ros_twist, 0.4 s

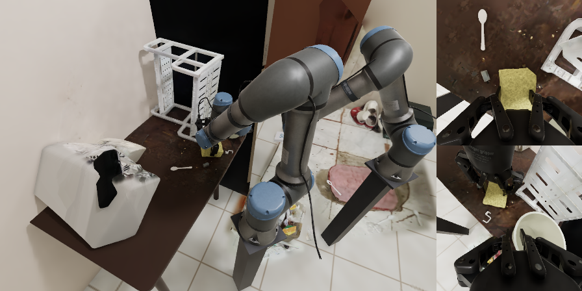R 472 228 72, 24 50 -83, 97 -11 22, 27. L 430 380 29, 5 17 -98, 96 -29 0, 61. Camera -300 661 905, 62 -27 -73, -39 -92 1

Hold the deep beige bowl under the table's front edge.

right_twist: {linear: {x: 0.000, y: 0.001, z: 0.000}, angular: {x: 0.00, y: 0.00, z: -0.01}}
right_gripper: {position: 0.000}
left_twist: {linear: {x: 0.000, y: 0.000, z: 0.000}, angular: {x: 0.00, y: 0.00, z: 0.00}}
left_gripper: {position: 0.022}
